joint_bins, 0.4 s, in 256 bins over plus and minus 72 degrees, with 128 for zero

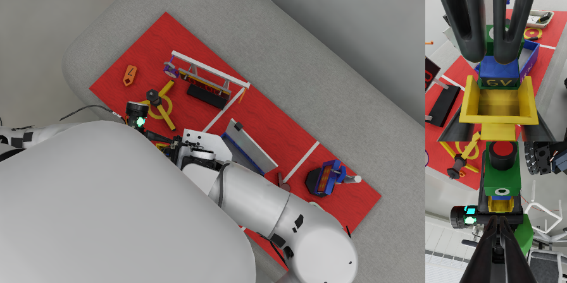R joints -99 -13 91 -21 -107 -15 -50, 160 90 222, -11 52 -85, -83 -52 -20, 6. L joints 17 47 -18 -43 -15 -18 13, 173 91 157, 56 -75 -35, -83 -52 -22, 28. Camera 168 -14 795, 11 11 -99, 69 -72 0

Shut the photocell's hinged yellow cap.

134 131 131 132 120 128 135 219 128 128 128 128 128 128 128 0
